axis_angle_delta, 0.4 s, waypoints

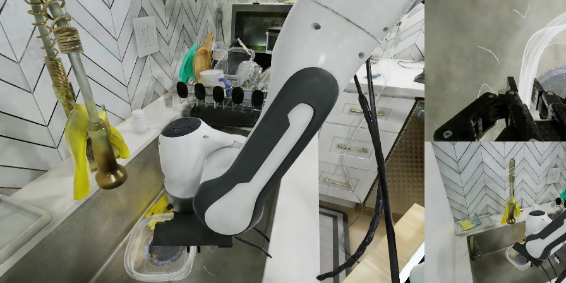R 388 386 90, -2 -1 -100, 55 83 -2, 18. Camera 85 534 618, 70 -47 -54, -56 -83 0

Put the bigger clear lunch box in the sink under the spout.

position: 0.6 1.3 -2.2; rotation: 0.43 -0.43 -0.79 1.8; gripper: 0.0
